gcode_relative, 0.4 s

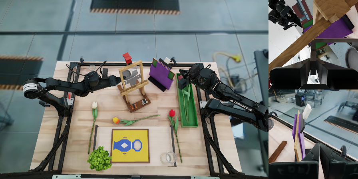R 196 -261 214, 73 61 -32, 64 -77 -1, 0. L 154 79 198, 36 -93 -7, 42 23 -88, 10. Camera -311 7 1040, 42 1 -91, 1 -100 0

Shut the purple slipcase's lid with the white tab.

T1 G91 G1 X53.1 Y38.1 Z16.2 A-5.6 B6.8 C-2.2 S0.0
T2 G91 G1 X0.0 Y0.0 Z0.0 A0.0 B0.0 C0.0 S0.0
